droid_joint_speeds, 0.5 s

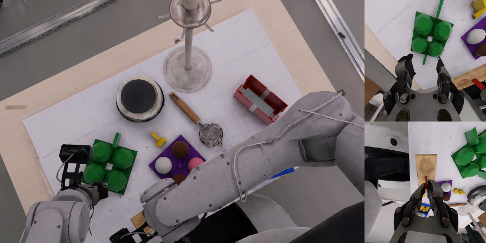R joints -36 -83 -5 -94 -46 -4 75, 195 110 126, -3 21 -98, 99 12 0, 5. L joints 76 -47 -52 -105 50 9 -62, 339 220 104, 26 -15 -95, -48 -88 1, 56. Camera 230 20 1024, 16 -8 -98, -46 -89 0

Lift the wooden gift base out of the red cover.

[-0.08, -0.18, -0.17, 0.42, -0.07, -0.03, -0.28, 1.00, 0.00, 0.00, 0.00, 0.00, 0.00, 0.00, 0.00, 0.53]
